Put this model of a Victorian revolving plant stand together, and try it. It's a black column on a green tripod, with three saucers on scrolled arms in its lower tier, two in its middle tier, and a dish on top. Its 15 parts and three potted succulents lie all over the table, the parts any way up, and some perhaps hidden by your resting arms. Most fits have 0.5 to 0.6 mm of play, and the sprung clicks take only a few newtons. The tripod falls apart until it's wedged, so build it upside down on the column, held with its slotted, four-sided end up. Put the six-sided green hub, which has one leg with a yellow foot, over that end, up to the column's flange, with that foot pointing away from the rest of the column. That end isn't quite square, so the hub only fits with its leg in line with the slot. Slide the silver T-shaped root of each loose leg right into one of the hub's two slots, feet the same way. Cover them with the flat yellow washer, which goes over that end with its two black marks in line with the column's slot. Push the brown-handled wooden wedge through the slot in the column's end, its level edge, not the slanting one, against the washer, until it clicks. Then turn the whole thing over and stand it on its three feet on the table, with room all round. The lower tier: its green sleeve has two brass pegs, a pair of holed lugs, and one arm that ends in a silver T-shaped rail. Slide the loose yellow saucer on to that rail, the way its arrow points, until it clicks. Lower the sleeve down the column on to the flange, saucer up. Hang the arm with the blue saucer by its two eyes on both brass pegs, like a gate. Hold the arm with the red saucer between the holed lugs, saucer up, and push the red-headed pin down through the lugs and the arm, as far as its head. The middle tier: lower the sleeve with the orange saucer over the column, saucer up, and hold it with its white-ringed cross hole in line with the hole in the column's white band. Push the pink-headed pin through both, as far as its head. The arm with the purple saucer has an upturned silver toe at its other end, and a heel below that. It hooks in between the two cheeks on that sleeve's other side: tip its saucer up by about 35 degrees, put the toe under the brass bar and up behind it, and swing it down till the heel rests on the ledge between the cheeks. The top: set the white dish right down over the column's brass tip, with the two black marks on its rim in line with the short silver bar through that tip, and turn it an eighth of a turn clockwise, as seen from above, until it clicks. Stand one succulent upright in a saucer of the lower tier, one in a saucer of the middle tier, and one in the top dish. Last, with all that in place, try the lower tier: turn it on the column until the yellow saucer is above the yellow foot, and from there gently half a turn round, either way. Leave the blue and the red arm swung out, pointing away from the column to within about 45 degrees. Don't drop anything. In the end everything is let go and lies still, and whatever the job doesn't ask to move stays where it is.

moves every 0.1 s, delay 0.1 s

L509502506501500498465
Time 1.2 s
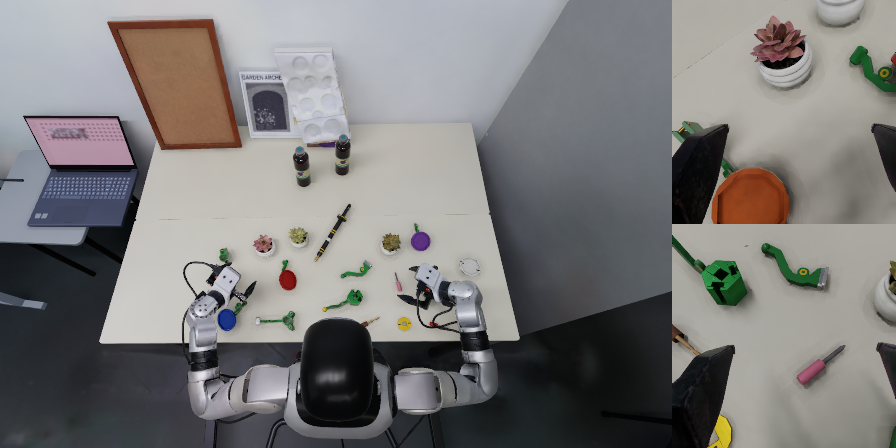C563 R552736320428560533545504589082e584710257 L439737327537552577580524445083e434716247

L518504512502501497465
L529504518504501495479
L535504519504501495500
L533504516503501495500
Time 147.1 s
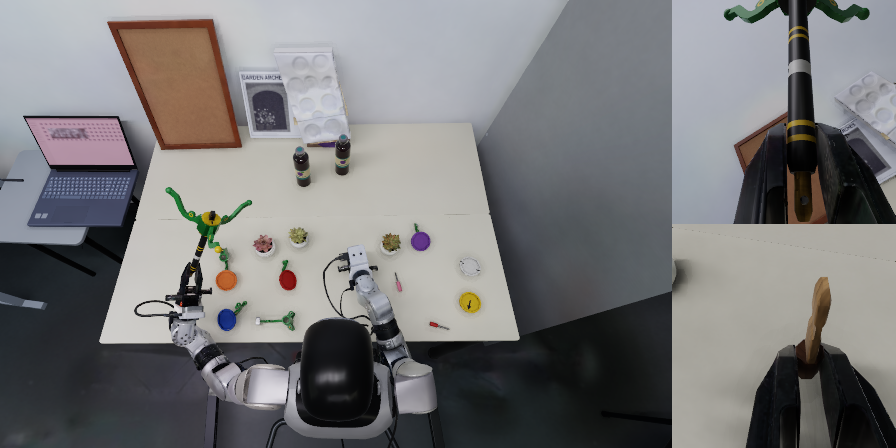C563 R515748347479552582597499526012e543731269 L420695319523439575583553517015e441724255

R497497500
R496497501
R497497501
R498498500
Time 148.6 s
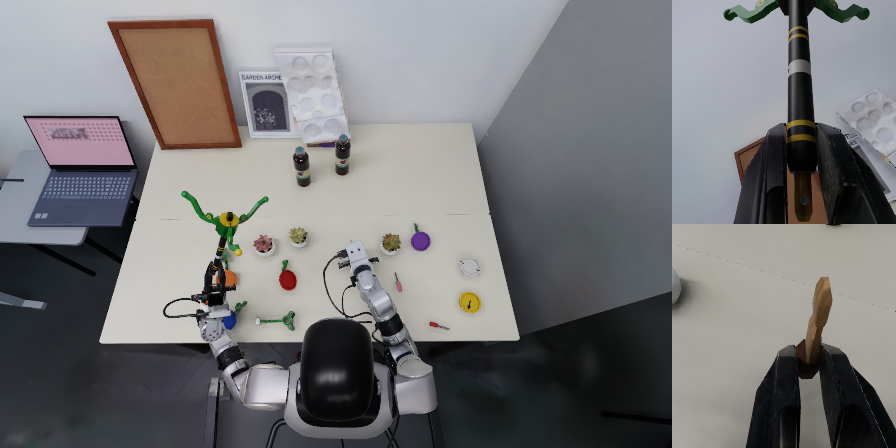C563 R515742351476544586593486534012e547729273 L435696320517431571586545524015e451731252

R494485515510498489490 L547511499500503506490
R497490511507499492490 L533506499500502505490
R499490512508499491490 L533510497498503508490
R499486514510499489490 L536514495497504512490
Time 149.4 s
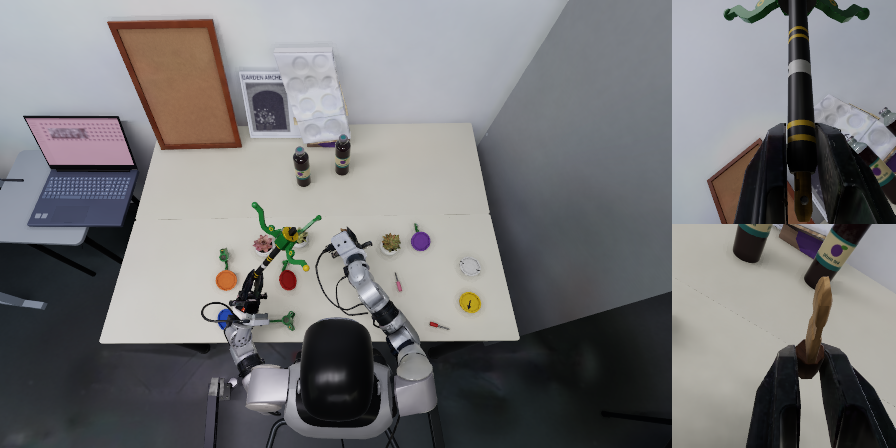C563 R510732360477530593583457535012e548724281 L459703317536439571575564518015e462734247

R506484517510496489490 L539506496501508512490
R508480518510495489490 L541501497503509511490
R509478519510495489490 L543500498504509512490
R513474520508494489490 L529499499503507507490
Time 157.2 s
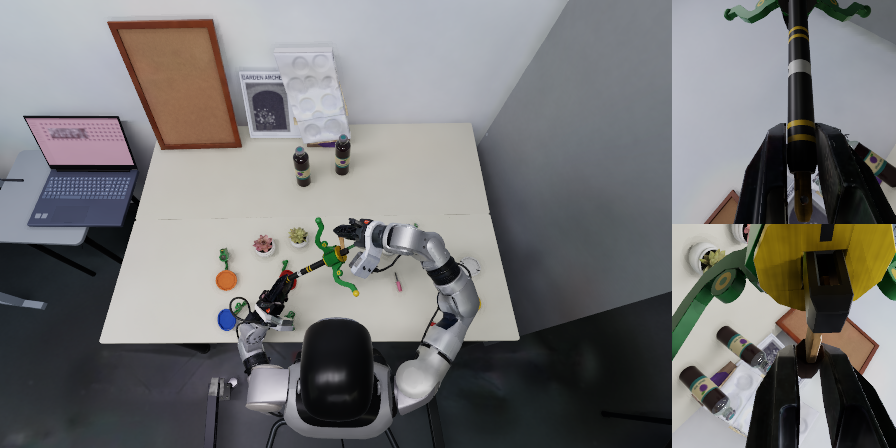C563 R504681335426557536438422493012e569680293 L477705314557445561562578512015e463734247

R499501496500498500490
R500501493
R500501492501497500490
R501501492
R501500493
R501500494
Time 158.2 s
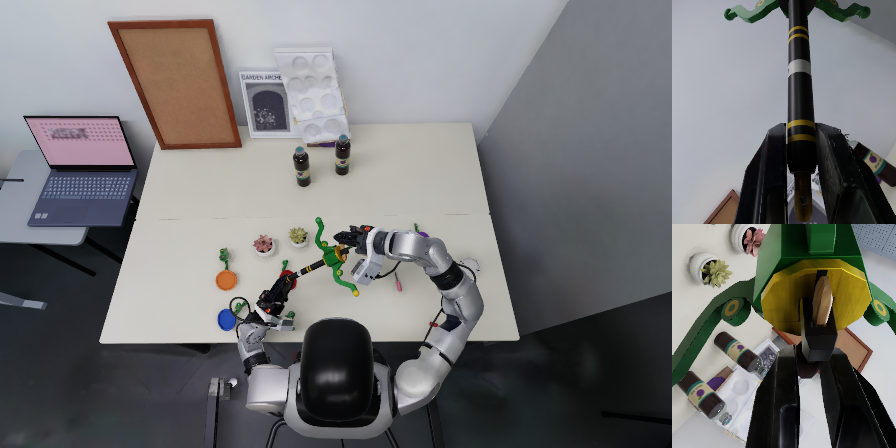C563 R504681331424556534438422490012e571680292 L477705314557445561562578512015e463734247

R501501495
R501501496
R500501497
R499501498
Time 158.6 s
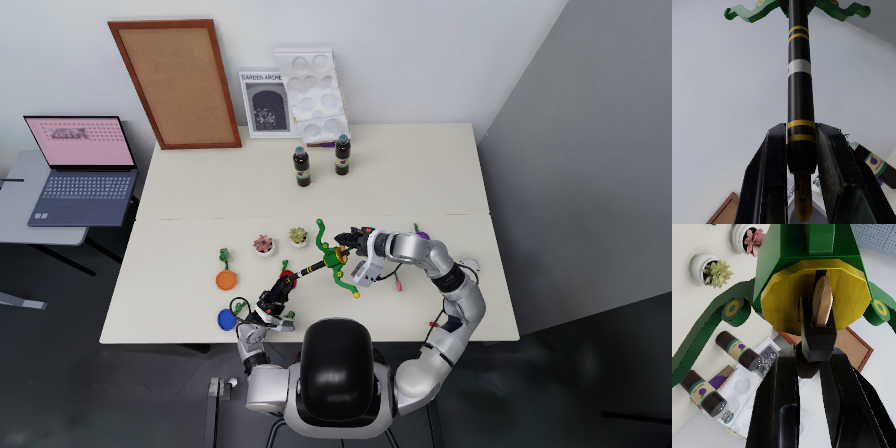C563 R504681330425556535438422491012e572680291 L477705314557445561562578513015e463734247

R499501498
hold
hold
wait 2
R500501500500500499526
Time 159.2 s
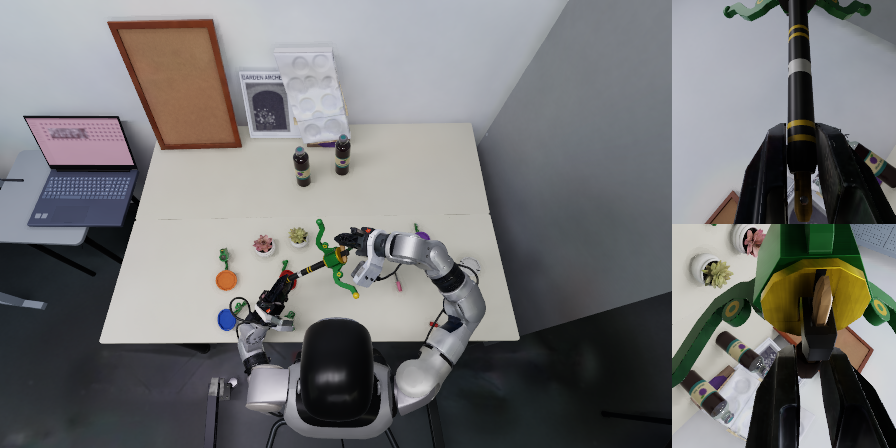C563 R504681330425556535438422491012e572680291 L477705314557445561562578512015e463734247

R501501501500501499526
R502501504500502499519 L501499498
R503501506500503500500 L504497495503501501490
R511494502500503500500 L503498496
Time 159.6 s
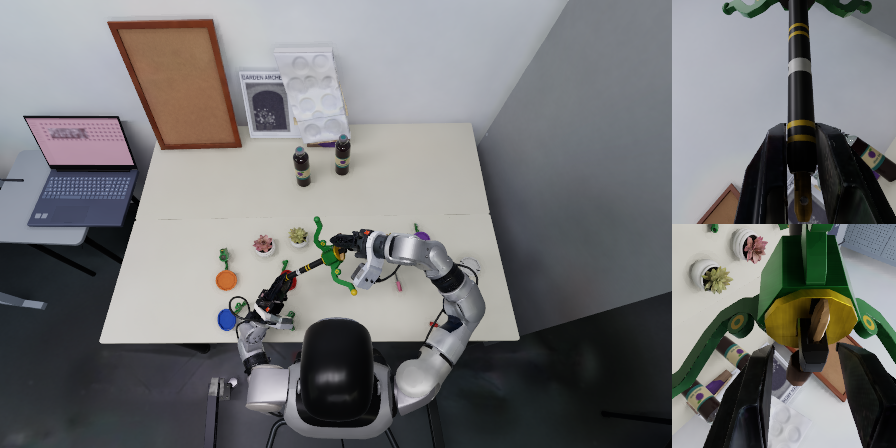C563 R504681328424556533438422490036e572680291 L476706315556446563562577512015e463734247

R520489498 L501499498
R524490500502504501508 L501499498
R524494504504505502508 L500499500
R522508514508509503500 L489496498500499498490
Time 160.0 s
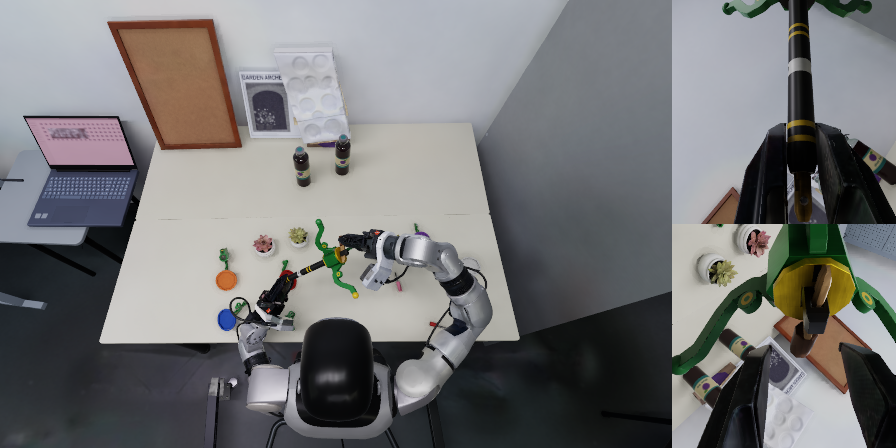C563 R511679328425556536438422491043e576680287 L477706315556445562562578512015e463734247

R522517523512512504500 L479494496499498497490
R516514521510511503500 L479493496500498496490
R517511522511511503500 L478486503497498495490
R519513524513512504500 L474480509494498495490
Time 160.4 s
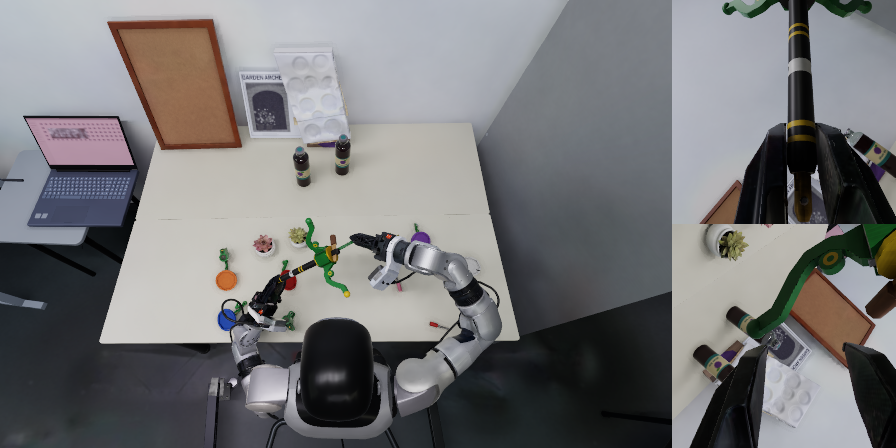C563 R516684332426549546440421489043e580684282 L471704314554445564563577512015e460733246

R521515523512512503500 L475480510494498496490
R519511520512510503500 L487475513494500495490
R521510521513510503500 L495469516492501496490
R523513522513512502500 L499464519492502497490
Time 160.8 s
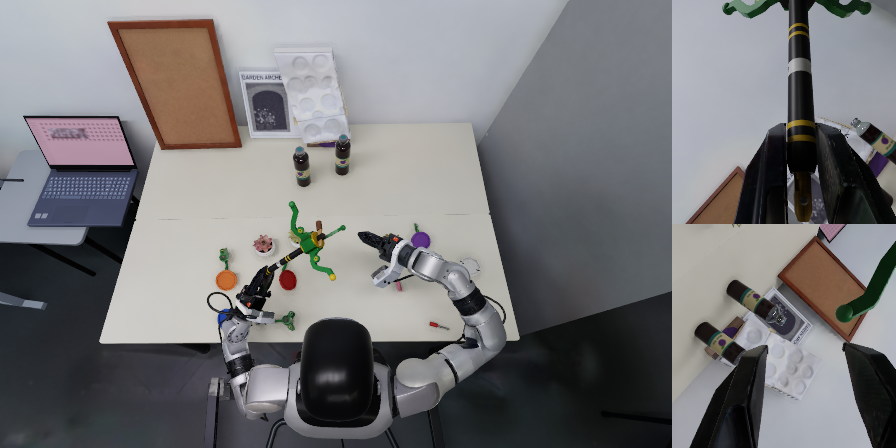C563 R521691337429540558443419487043e583689277 L465697318551449569565576507015e453731246

R523514521514512502500 L507465520492501497490
R523515519514511503500 L514468521492499498490
R524515519514511503500 L518472520492498499490
R516506514511508501500 L524479519493497500490
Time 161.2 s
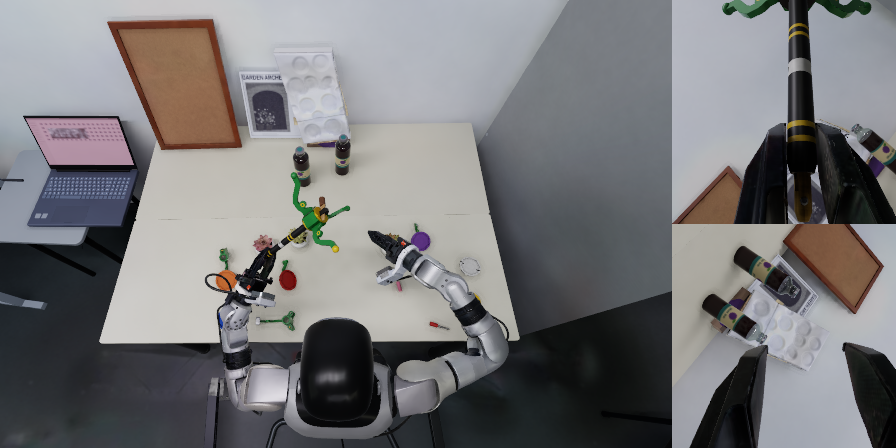C563 R529700343436529572445418484043e585694272 L469684326551455573567574499015e449730252

R509498509507505499500 L530486520493495501490
R505495505504503499500 L530489518494494501490
R505497503503502499500 L532496517495493502490
R505497503503502499500 L533502517496492502490
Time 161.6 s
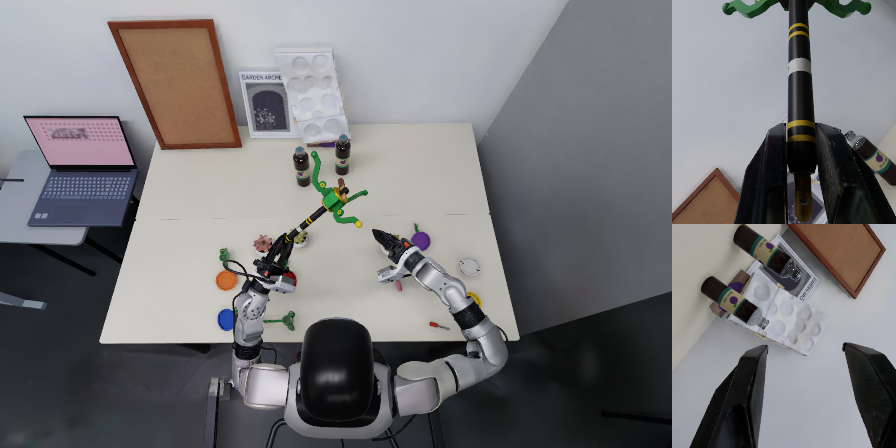C563 R530700344438525574445419482043e586696270 L481679332548461578567574496015e451730261

R504498503502502499500 L534505517497492503490
R504498503 L534509516499492503490
R503499502 L534512514500491503490
R502499501 L534515514500491503490
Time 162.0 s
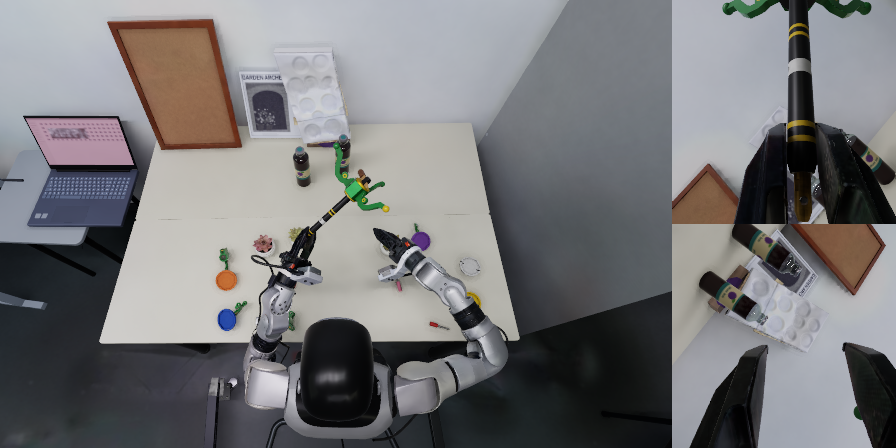C563 R531700345439524575444419481043e586696270 L492682336544465583566575497015e456731267

L530521512500491502490
L527525509501492501490
L524527507501493501490
L523530503499494501490
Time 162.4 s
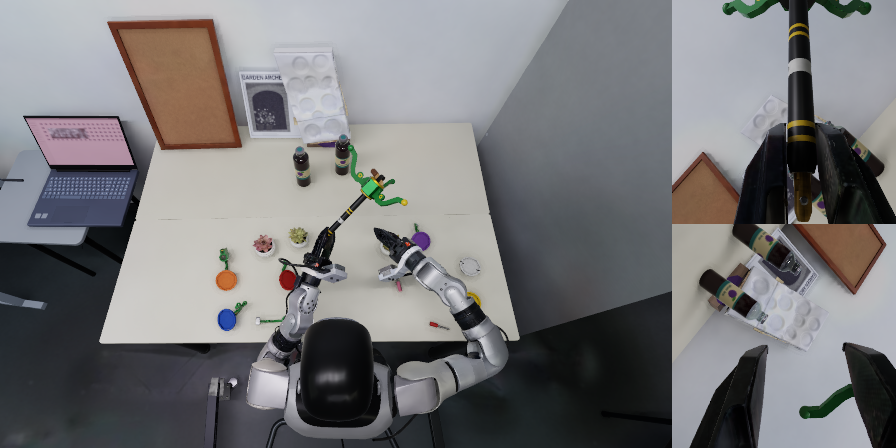C563 R531699345439524576444419481043e586696270 L503691340536468588565576501015e464732267

L522530499499495499490
L519528498499495499490
L514517498501496500490e507501496
L512512496501497500490e504501498
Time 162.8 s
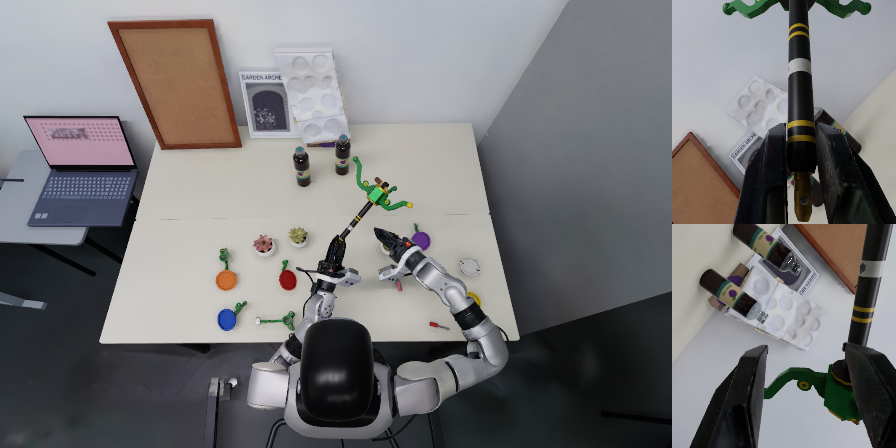C563 R532699345439524576444419481044e586696270 L509705340529472592566575502015e469734262

L510510495
L509512496500498498490
L509509496
L509505496501499499490
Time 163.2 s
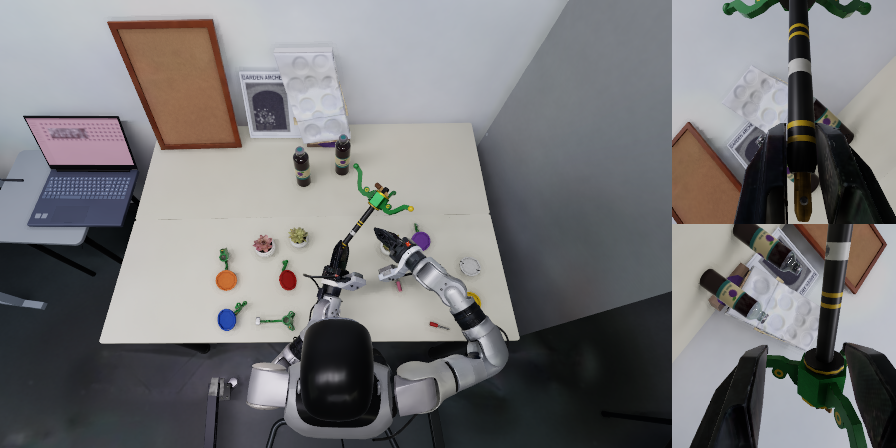C563 R532699345439524576444419481044e586696270 L510710339525473593567574504015e470734261

L508503496
L508502496501500499490
L506502496
L507501496
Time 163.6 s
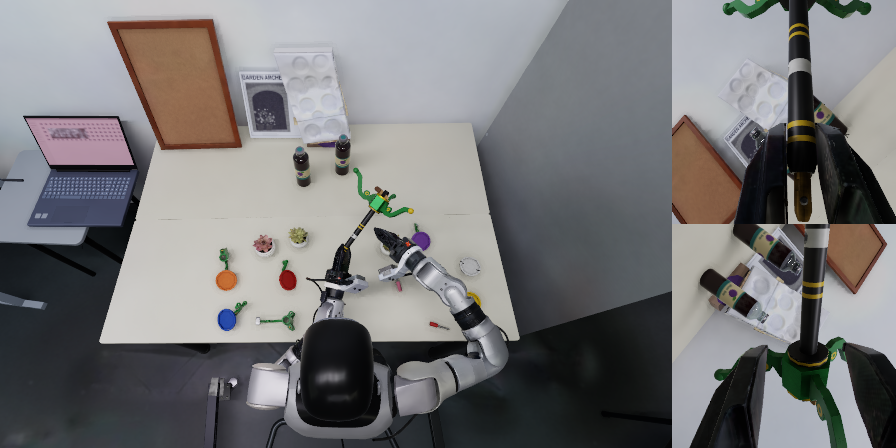C563 R532699345440524576444419481044e586696270 L511713338523475594567574503015e471735260

L507500497502500499490
L507498498
L506496498
L505494498
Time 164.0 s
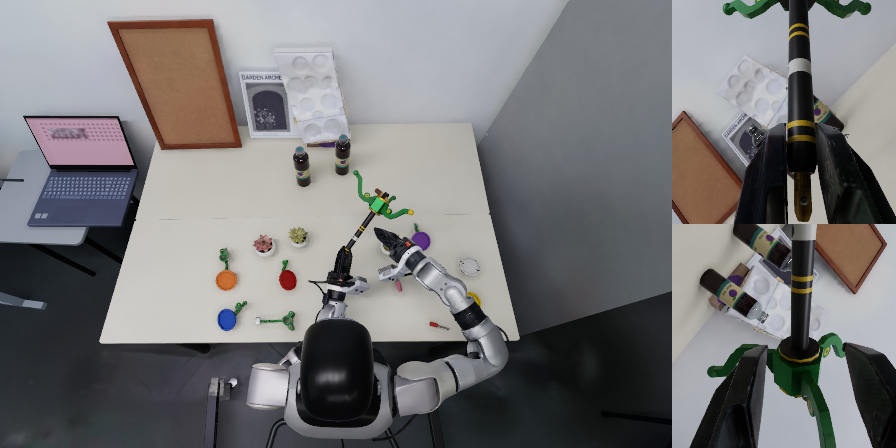C563 R532699345440524576444419481044e586696270 L512715338522475594567574504015e472735259

L505494498
L505494498
L505493498
L504494499
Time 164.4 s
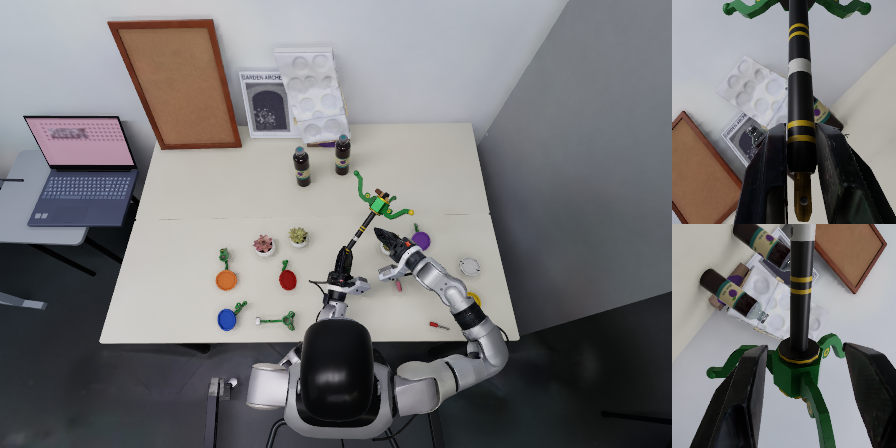C563 R532699345440524576444419481044e586696270 L513715338522475594568573504015e472735259

L502495499
L501496499
L501497500
L501498500
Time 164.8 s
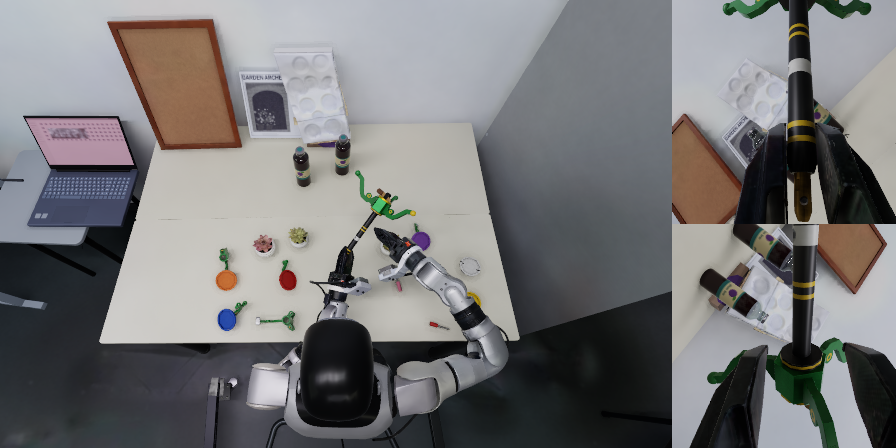C563 R532699345440524576444419481044e586696270 L513714337523474594568574504015e472735259

hold
hold
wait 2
R496502504501499500500
R491503508
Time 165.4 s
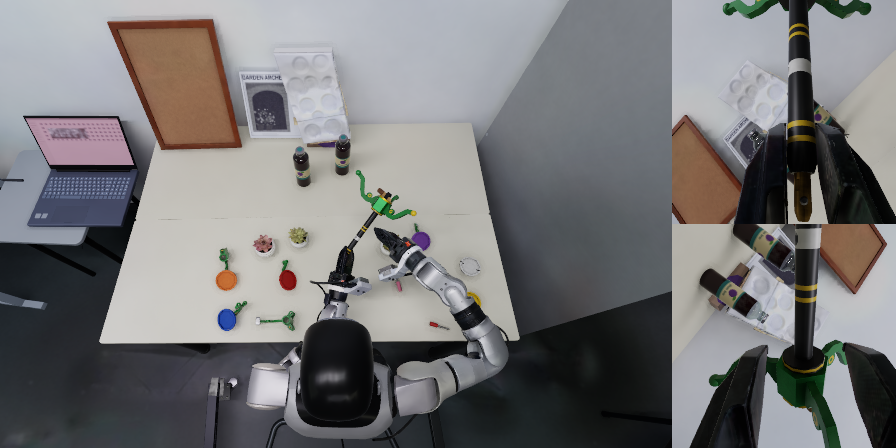C563 R532699345440524576444419481044e585696271 L513714337523473594568573504015e472735259

R487506510502498501500
R487508510
R489507511
R490506509501499500500
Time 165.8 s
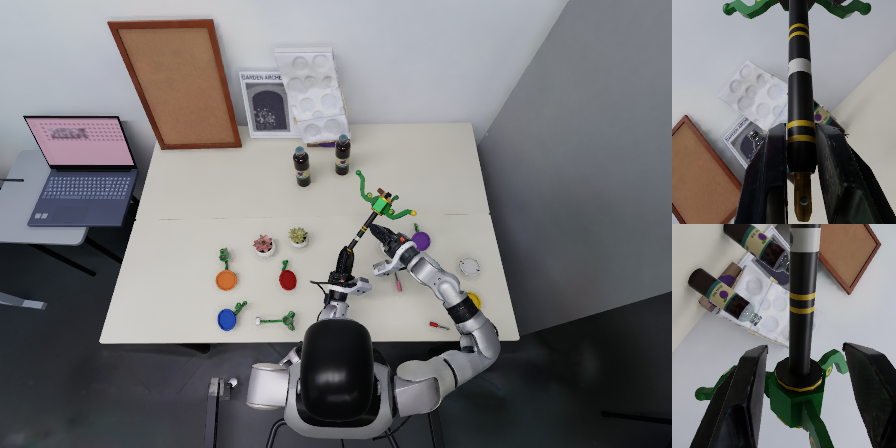C563 R528700349438521576445419478044e583698274 L513714337523473594568573504015e472735259

R494506506
R494505505
R493503505
R493502504
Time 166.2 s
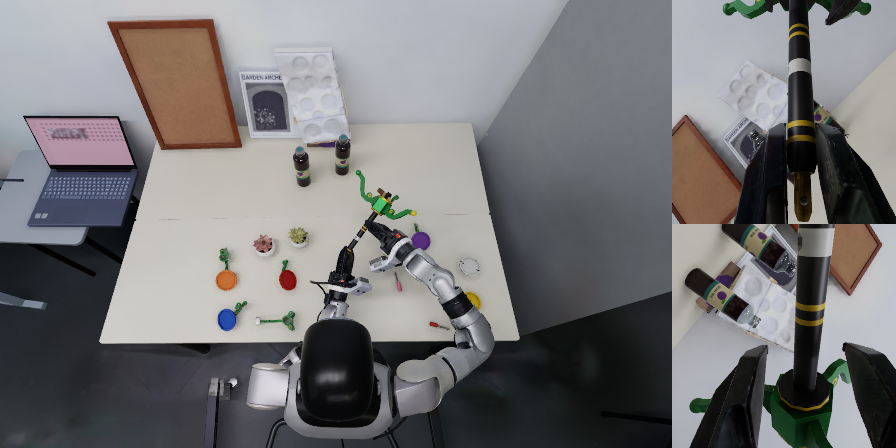C563 R526701352438521576445420477044e581700277 L513714337523473594568573504015e472735259

R494503504
R493503504
R493503504
R495503502
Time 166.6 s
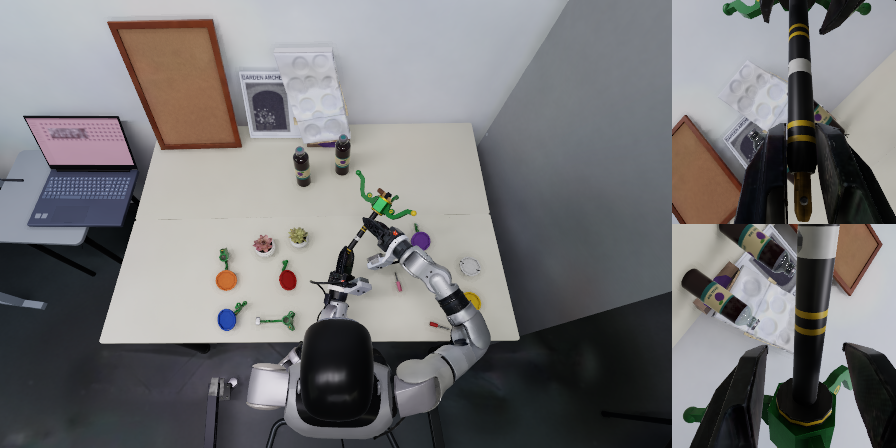C563 R524701353438521576445420477044e580700279 L513714337523473594568573504015e472735259

R497502500
R497501499500499500460
R497501499500499500460
R497500499500499500470
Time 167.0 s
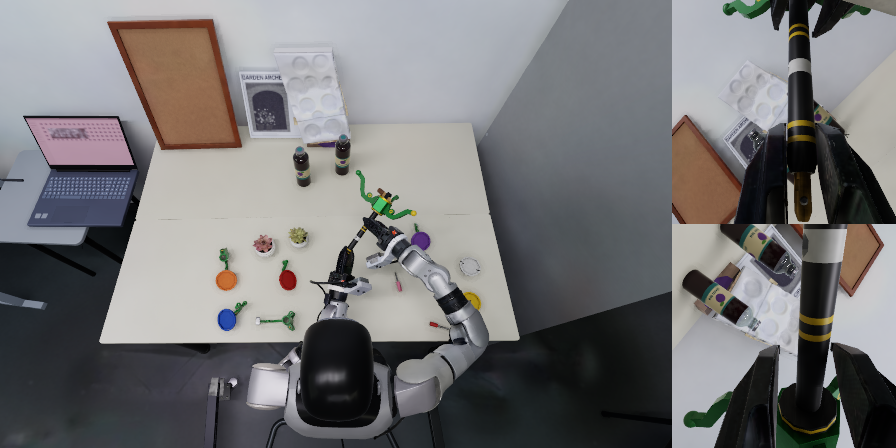C563 R524702354438521576445420477022e579700280 L513714337523473594568574504015e472735259

R498501499500500500486
R499501499499500500486
R499501499500500500486
hold
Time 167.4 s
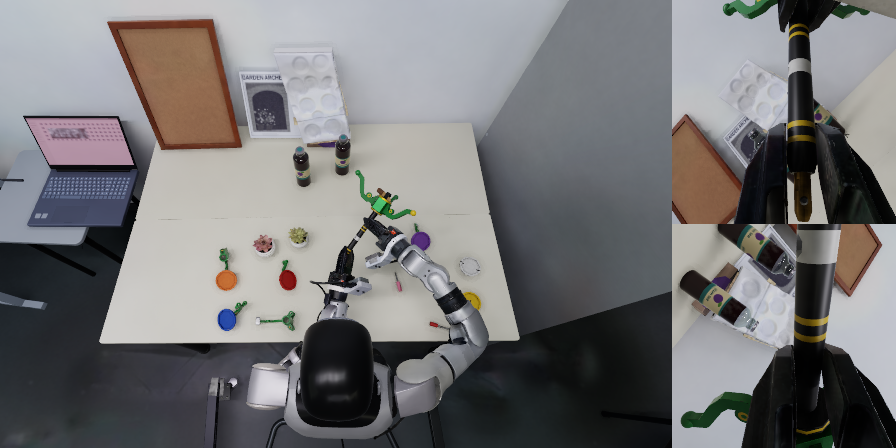C563 R524702354438521576445420477014e579700280 L513714337523473594568574505015e472735259

hold
hold
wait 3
L499502500499500501526
L498505501498500501526
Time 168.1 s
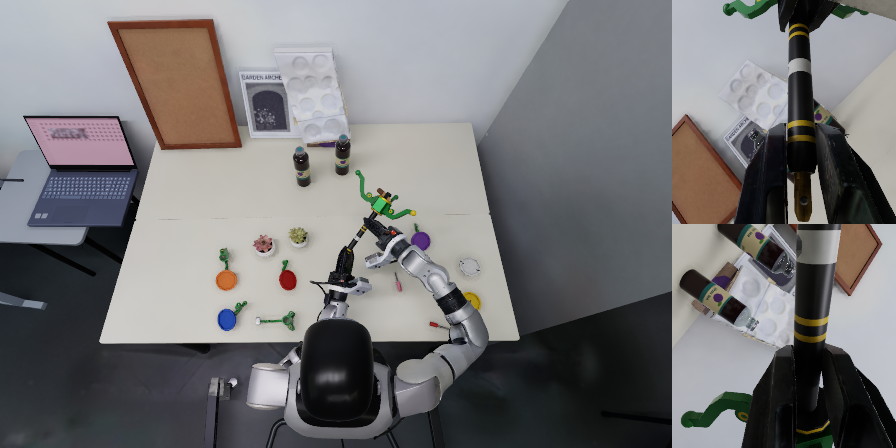C563 R524702354438521576445420477014e579700280 L513714337523473593568573505017e472735259

L498506501497500501520
R501492502 L497509502496499501500
R501492502 L491515494497499501500
R501493502 L484521487497499501500
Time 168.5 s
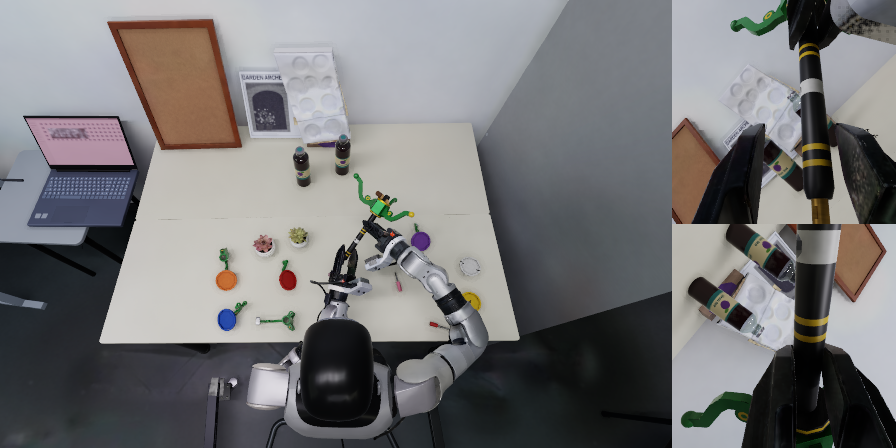C563 R523704353438523575444420478014e579701280 L514713337524472593568573505039e472735258

R501494502 L475524483495500501500
R500496501 L470522484493501500500
R500500500498500502490 L464518486490503499500
R499503499495500504490 L460515488487504499500
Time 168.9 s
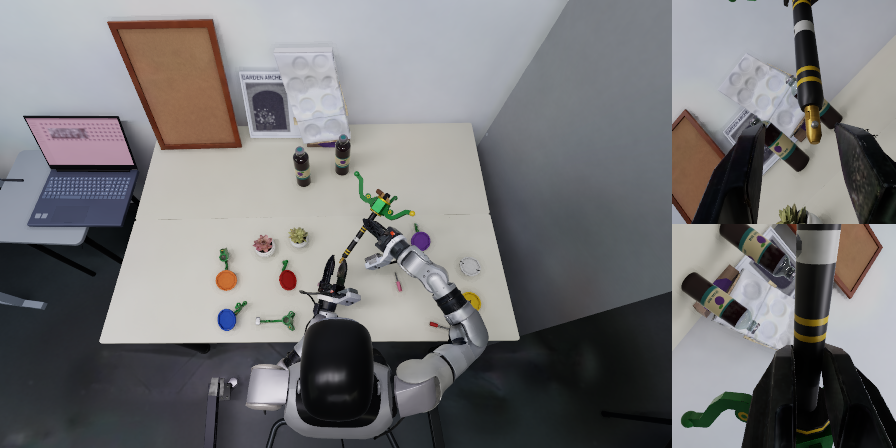C563 R523702353438521575445420477014e579701280 L506719331526476594566575501039e464734251

R498505499493500506490 L459513490486504499500
R497509498491500507490 L458510489486503499500
R496511497489500509490 L458509487485504499500
R496512497488501510490 L457508486485504499500
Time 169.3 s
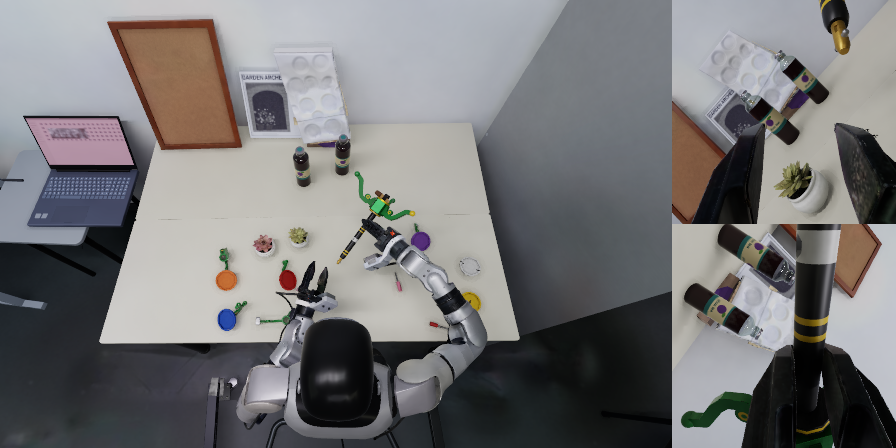C563 R522704353436522574452414483014e579702280 L491722327532491594566574485039e452729243

R495512497487500511490 L457506489484504500500
R494512496487500511490 L455504493484504501500
R495511496487500511490 L457503495484503501500
R494511496487500511490 L455501497484503502500
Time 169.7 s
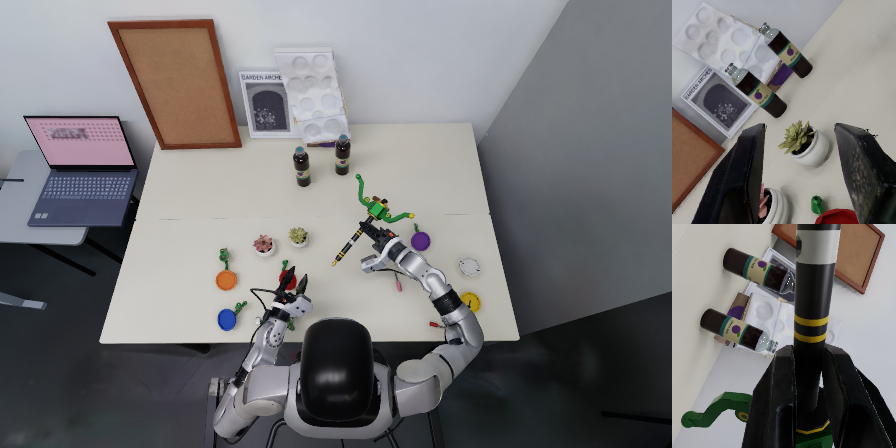C563 R521707352434523572462408494014e578704280 L479723324538504593564571471039e443723237

R494511496487500511490 L453499500484502502500
R494511496487500511490 L454497501485502502500
R494511495487499511490 L452496501483501502500
R494511495486499511490 L451493499483501502500
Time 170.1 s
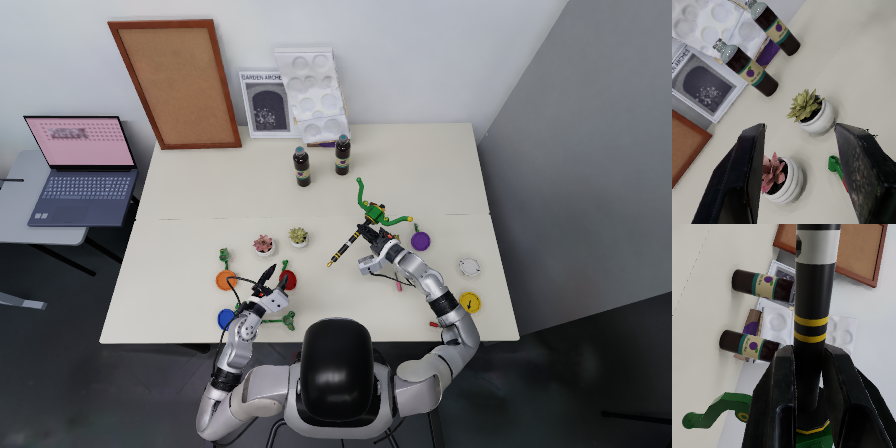C563 R519709351432523569474404507014e576707279 L467721324543520588559568456039e436716237

R494510494487499510490 L452492498483501502500
R493511493485499512490 L465495499489498501500
R492512492483499514490 L478498499494497500500
R490512492481499516490 L487500500497497500500
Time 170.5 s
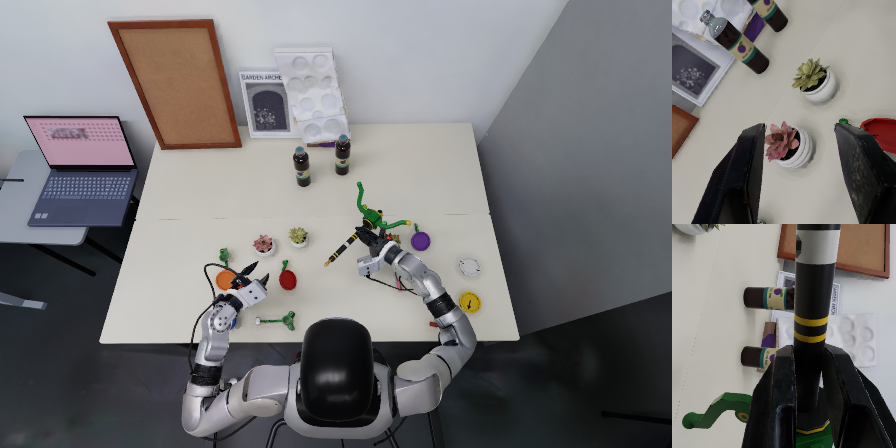C563 R517712350429524566487403521014e575709279 L456718324546533583555562445039e432711239

R491512492481499516490 L489501500497497500500
R491510491481498516490 L489501500497497500500
R491510491481498516490 L490501500497497500500
R491509490481498516490 L491501499498497500500
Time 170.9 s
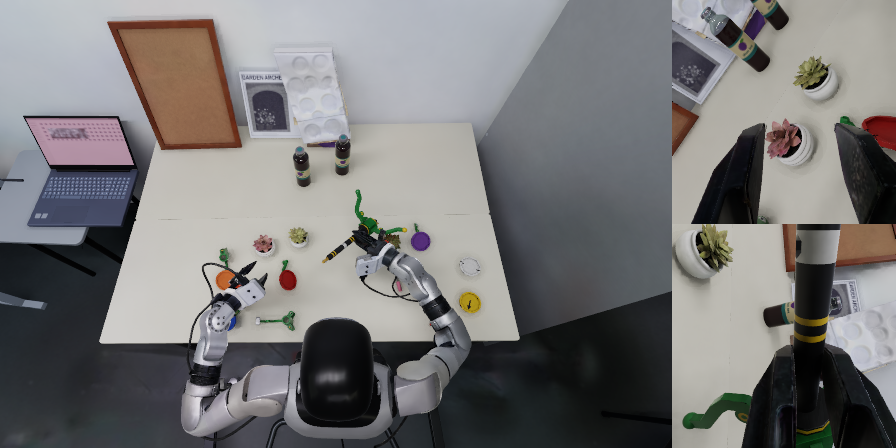C563 R515716348425523562508410543014e573713278 L455718324545534583556561445039e432710239

R491508490481498516490 L495501499
R491507490481497515490 L497501500
R491506490481497515490
R492506490481497515490
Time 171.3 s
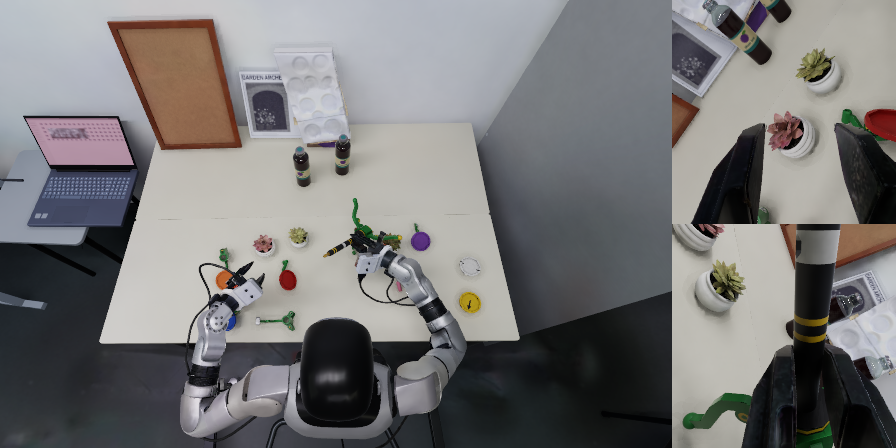C563 R513719347421522558522422559014e572715277 L453719324543535583557561445039e431710238

R492505490481497516490
R492505490481496516490
R493506490481496515490
R493507489481496515490
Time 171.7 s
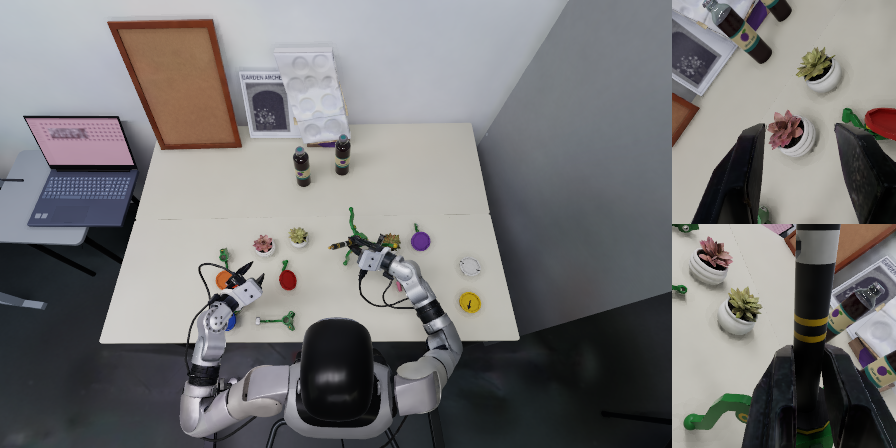C563 R512721345417519553534442574014e570717276 L453719324543535583557561445039e431710239

R492508489481496516490
R492509488481496516490
R492511487481496516490
R492512486482497516490
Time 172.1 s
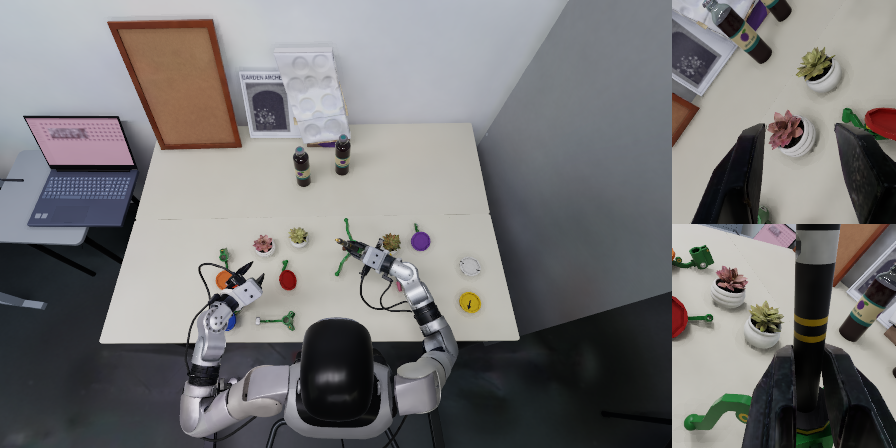C563 R511724343414514548543470585014e568720275 L453719324543535583557561445039e431710239

R491512485483496517490
R493507488489497512490
R492504489493497509490
R490502488495496507490
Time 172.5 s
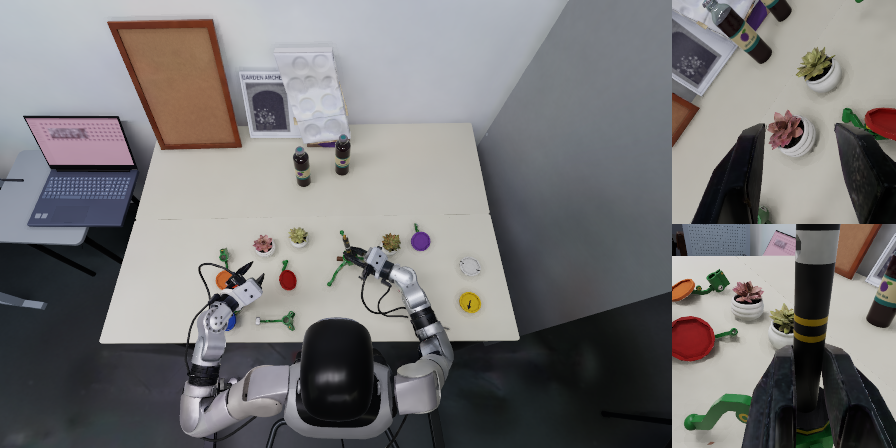C563 R510728340412509547546488588014e566723273 L453719324543535583557561445039e431710239

R488503487495496508490
R489503487496496507490
R489504487496496507490
R489503487496496507490
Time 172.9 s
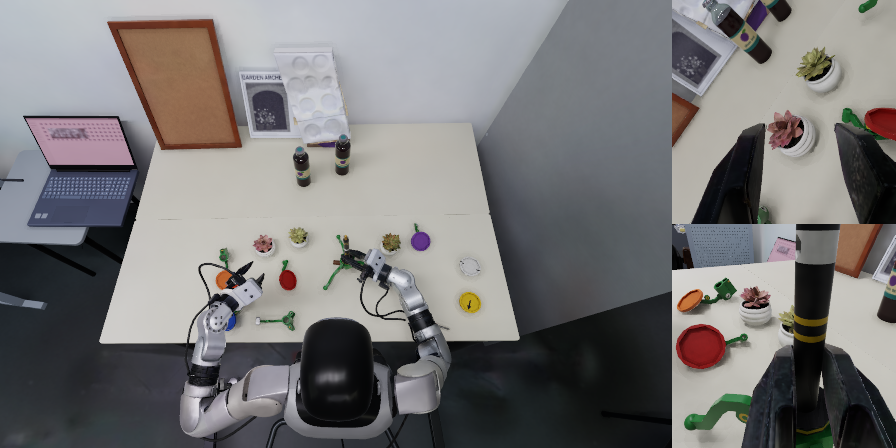C563 R508730339412506546546497589014e565724271 L453719324543535583557561445039e431710239

R489501488497496506490
R490499489499496504490
R491499490500496503490
R491499490500496503490
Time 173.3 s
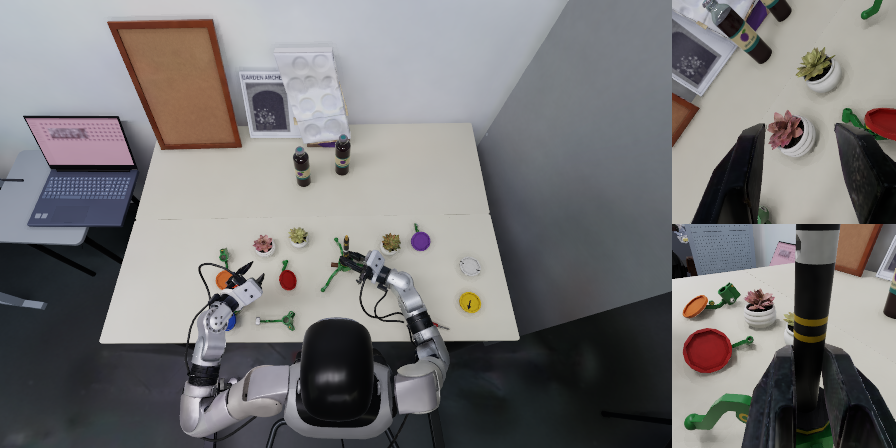C563 R507730338411505546546501589014e564725271 L453719324543535583557561445039e431710239

R491498490500496503490
R492498491500496502490
R492498491500496502490
R494498493501496502490
R496498495
R498499498
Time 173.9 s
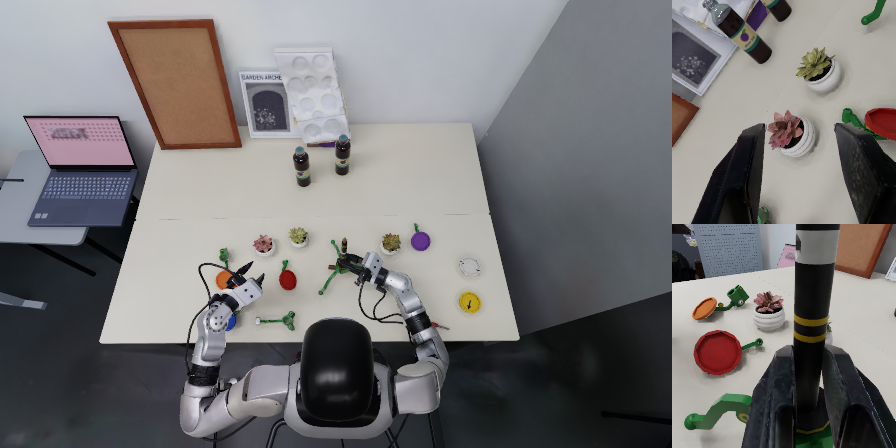C563 R505730336410502543543501590014e564725270 L453719324543535583557561445039e431710239

hold
hold
hold
hold
hold
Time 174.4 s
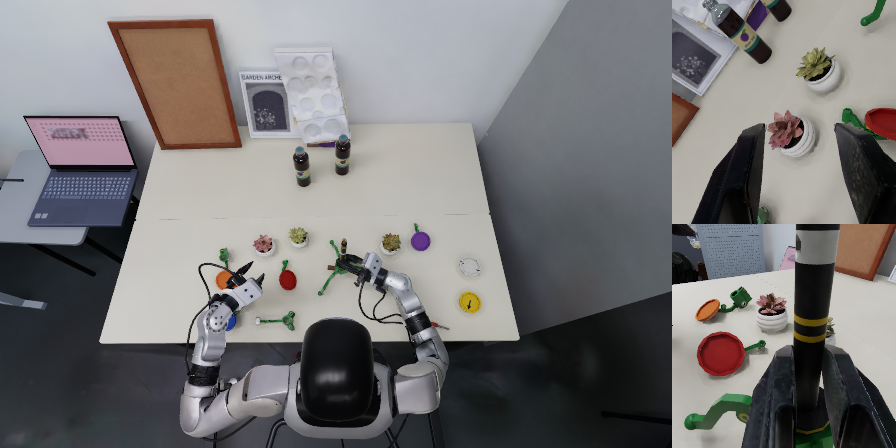C563 R505730336410503543543501590014e564725270 L453719324543535583557561445039e431710239

hold
R500503500500501500490
R500506500
R500506500
R501508501499502499490
R501509501
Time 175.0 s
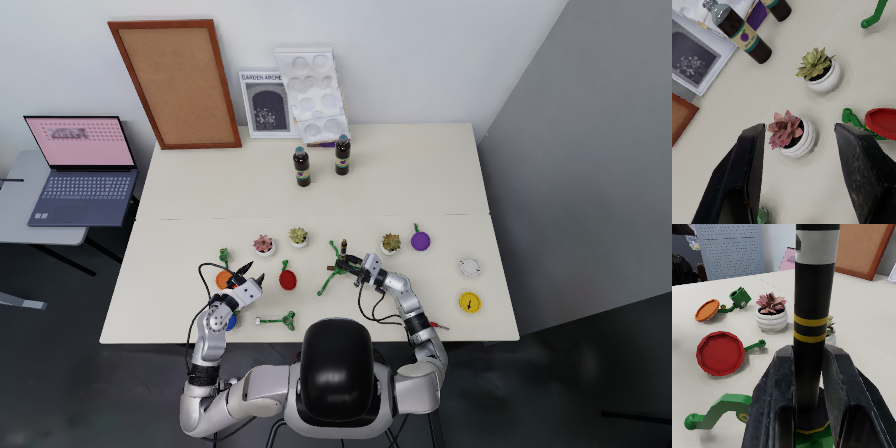C563 R505731336410502543543502590014e563726270 L453719324543535583557561445039e431710239

R501507500
R501507501
R501508500
R500509500
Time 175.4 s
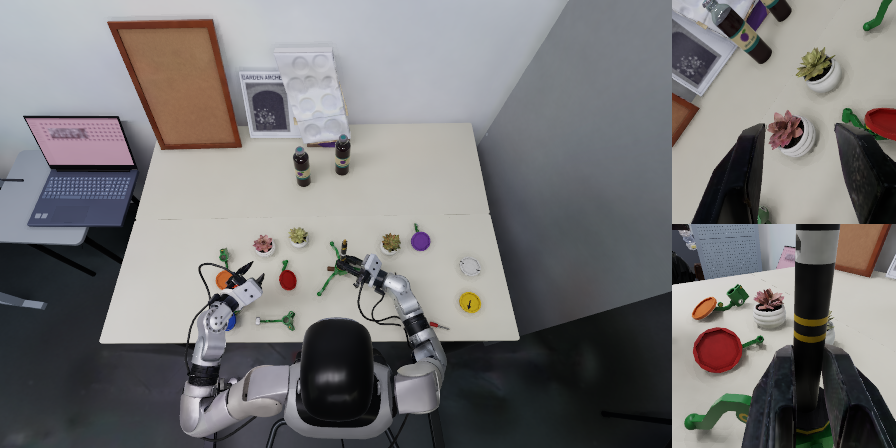C563 R505733336410502544545503589014e563726270 L453719324543535583557561445039e431710239

R500507499
R500506499
R500506499
R500505499
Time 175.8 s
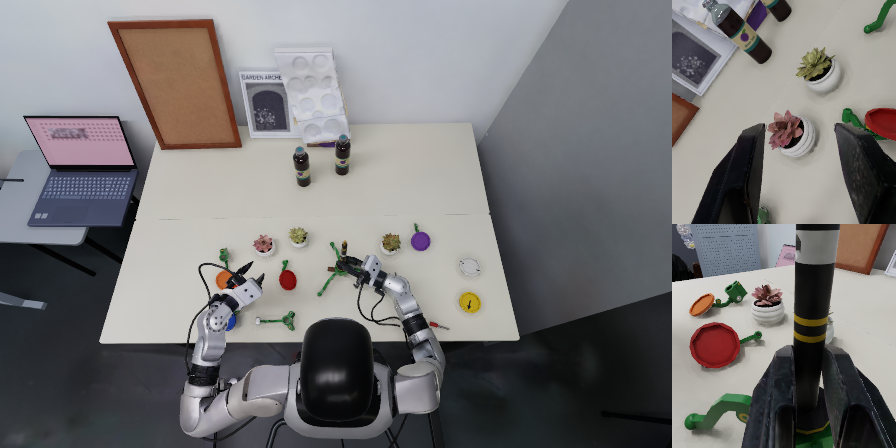C563 R506735336411502545545503589014e562726270 L453719324543535583557561445039e431710239

R500504499
R500504499
R500504499
R500504499
R500504499
